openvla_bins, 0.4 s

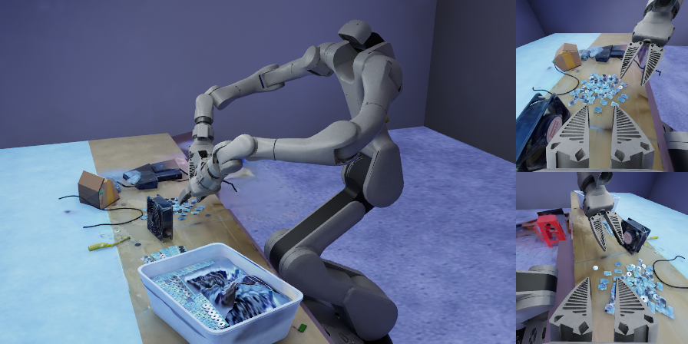R -206 45 2030, 0 90 -43, -100 -3 -8, 58. L -231 95 1895, -43 42 80, 85 -13 52, 59. Camera 823, 0 -94 -34

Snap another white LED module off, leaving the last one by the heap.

128 128 128 128 128 128 127 128 128 128 128 127 128 128
